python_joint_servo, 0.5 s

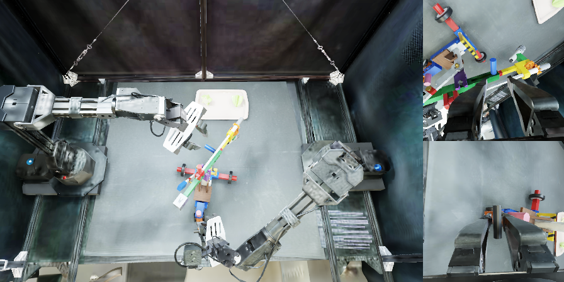R joints 40 35 -8 -51 65 50, -215 17 78, 47 54 -70, 81 6 58, 11. L joints 2 3 2 4 62 -143, 18 8 236, 6 -40 -91, 78 -55 30, 30. Camera -319 -5 974, 41 -2 -91, -2 -100 2
right.servo_j([0.694, 0.605, -0.142, -0.889, 1.142, 0.878])
right.gripper.move(0.011)
left.servo_j([0.028, 0.045, 0.035, 0.065, 1.075, -2.489])
left.gripper.move(0.030)

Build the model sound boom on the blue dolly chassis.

right.gripper.move(0.000)
left.servo_j([0.120, -0.130, 0.310, -0.128, 0.764, -2.114])
left.gripper.move(0.031)
